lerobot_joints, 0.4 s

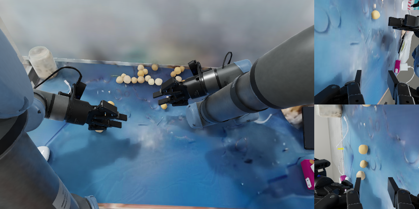R joints -72 -125 -118 1 149 30, 512 -14 84, -4 88 -47, 2 -47 -88, 40. L joints -61 -98 -138 -70 35 40, 410 107 83, 11 -88 -46, 7 -45 89, 39. Camera 4 3 711, 61 -2 -79, 3 -100 4
{"right_j1.pos": -71.9, "right_j2.pos": -125.4, "right_j3.pos": -118.4, "right_j4.pos": 1.1, "right_j5.pos": 148.5, "right_j6.pos": 30.4, "right_grip.pos": 45, "left_j1.pos": -60.8, "left_j2.pos": -98.2, "left_j3.pos": -137.5, "left_j4.pos": -69.7, "left_j5.pos": 34.6, "left_j6.pos": 39.7, "left_grip.pos": 45}

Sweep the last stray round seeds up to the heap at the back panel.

{"right_j1.pos": -71.6, "right_j2.pos": -125.8, "right_j3.pos": -119.5, "right_j4.pos": 3.1, "right_j5.pos": 148.3, "right_j6.pos": 30.9, "right_grip.pos": 45, "left_j1.pos": -60.0, "left_j2.pos": -97.9, "left_j3.pos": -138.9, "left_j4.pos": -69.5, "left_j5.pos": 35.1, "left_j6.pos": 40.8, "left_grip.pos": 45}
